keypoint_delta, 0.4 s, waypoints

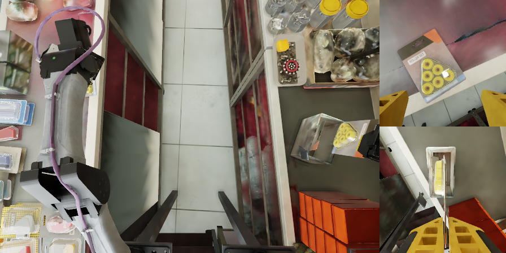R 368 490 16, 3 100 10, 93 1 -37, 2. L -351 623 238, -50 84 21, 40 1 92, 82. Camera 697, -4 99 13, 100 4 0

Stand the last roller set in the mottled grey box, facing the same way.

R501501500508500494499500498 L500502499502501502499499494
